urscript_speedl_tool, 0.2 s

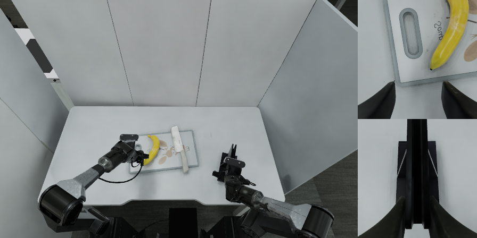R 246 920 345, 18 78 60, 96 -1 -27, 20. L -191 901 407, 0 95 31, 100 1 -2, 49. Camera 1050, 1 82 57, 100 -2 0

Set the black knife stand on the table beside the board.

speedl(in_tool([0.060, -0.031, -0.090, 0.02, 0.00, -0.05]), a=5) # right
rq_move(255) # right
speedl(in_tool([-0.008, -0.142, -0.024, -0.03, 0.02, -0.19]), a=5) # left
rq_move(128) # left
